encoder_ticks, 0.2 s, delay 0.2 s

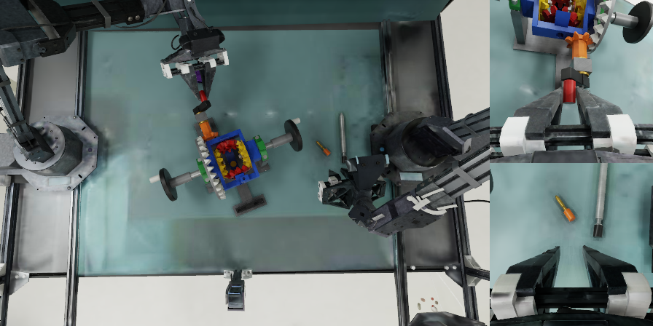R joints 46 3 48 -32 67 151, -68 -266 50, 60 10 -79, 11 -99 -4, 31. L joints 38 29 1 -44 91 110, 124 80 112, -78 -15 -61, -36 90 25, 13. Camera -161 -10 797, 16 -2 -99, -2 -100 2
2571,2082,2590,1685,2815,3765,31,2481,2373,2055,1545,3086,3305,13

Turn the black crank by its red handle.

2569,2058,2632,1728,2808,3779,31,2481,2373,2055,1545,3086,3305,8
